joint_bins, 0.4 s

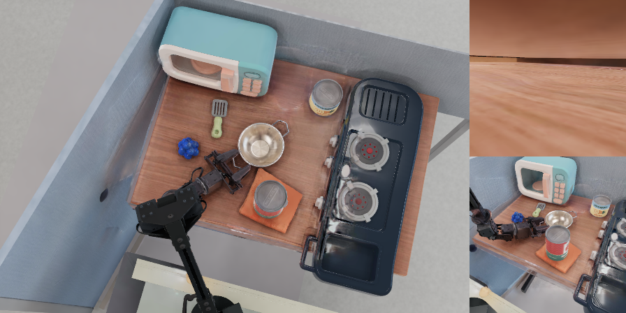R joints 37 38 40 -103 74 -12, 324 47 30, 77 -60 -21, 61 79 -3, 37. Camera 7 -35 1281, 25 7 -96, 28 -96 0

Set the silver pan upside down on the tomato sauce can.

128 110 132 132 129 103 0
